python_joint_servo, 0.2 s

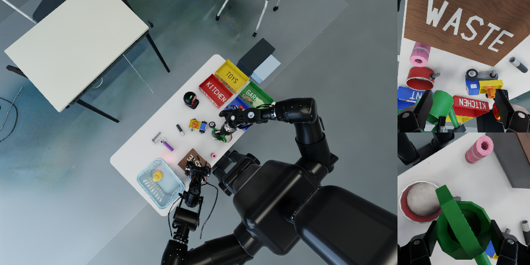R joints 111 -13 -47 86 38 19 -28, 335 -79 159, -2 29 -96, 52 82 24, 69. L joints -98 50 31 -118 86 -22 4, 315 131 187, 27 -43 -86, 87 48 4, 79. Camera 385 66 1047, 7 -7 -100, -71 -71 0
right.servo_j([1.940, -0.228, -0.828, 1.504, 0.661, 0.324, -0.490])
right.gripper.move(0.069)
left.servo_j([-1.710, 0.866, 0.534, -2.054, 1.508, -0.389, 0.070])
left.gripper.move(0.079)

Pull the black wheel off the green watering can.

right.servo_j([1.998, -0.239, -0.876, 1.562, 0.511, 0.375, -0.415])
right.gripper.move(0.027)
left.servo_j([-1.728, 0.796, 0.503, -1.998, 1.600, -0.351, -0.037])
left.gripper.move(0.068)
